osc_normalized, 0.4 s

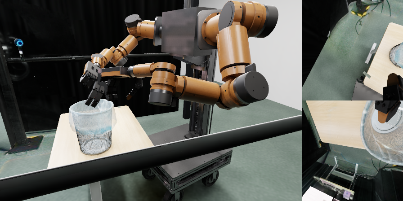R 676 -41 321, 39 -28 -88, -73 -68 -11, 136, tips -92 -52 164, -170 -196 129, -147 -219 125, -37 -90 40, -19 -109 35. L 591 209 375, -5 4 -100, 83 -55 -6, 58, tips -95 73 150, -108 131 153, -85 151 150, -38 90 38, -18 109 35. Base. Camera 891 979 659, -49 -80 -34, -86 52 0

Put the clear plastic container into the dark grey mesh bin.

[-0.001, 0.001, -0.002, 0.000, 0.000, 0.000, -1.00, 0.001, 0.032, 0.015, -0.082, -0.066, -0.084, -0.082, -0.070, -0.089, 0.000, 0.000, 0.000, 0.000, 0.000, 0.000, 0.000, 0.000, 0.000, 0.000, 0.000, 0.000, 0.24, 0.000, 0.000, 0.000, 0.000, 0.000, 0.000, 0.000, 0.000, 0.000, 0.000, 0.000, 0.000, 0.000, 0.000, 0.000, 0.000, 0.000, 0.000]
